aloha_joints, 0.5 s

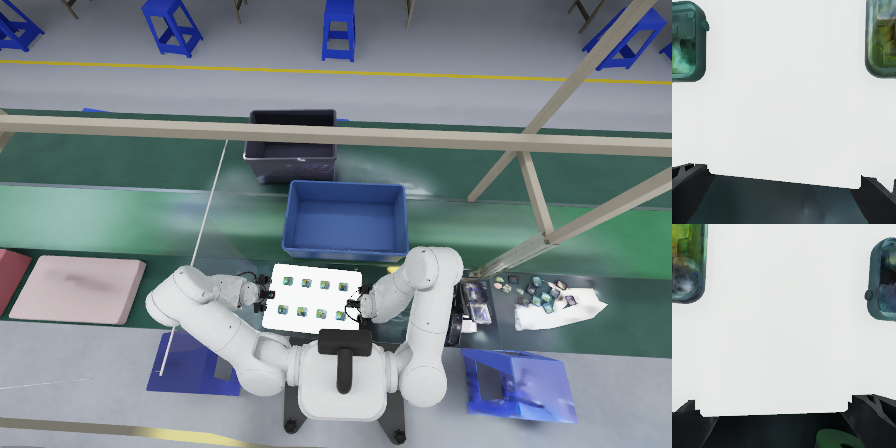R joints 36 -85 -68 -140 101 8 -25, 230 -74 68, 18 18 -97, 98 -3 18, 78. L joints -57 -53 118 -128 -42 -6 1, 252 319 69, 18 -19 -97, -98 5 -20, 78. Camera 37 17 1267, 42 2 -91, 5 -100 0
[-0.997, -0.927, 2.065, -2.236, -0.726, -0.105, 0.026, 0.99, 0.629, -1.492, -1.180, -2.438, 1.767, 0.134, -0.438, 0.99]

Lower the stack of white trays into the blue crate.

[-1.266, -1.087, 2.017, -2.315, -0.943, -0.185, -0.207, 1.00, 0.984, -1.351, -1.208, -2.437, 1.674, 0.171, -0.052, 1.00]
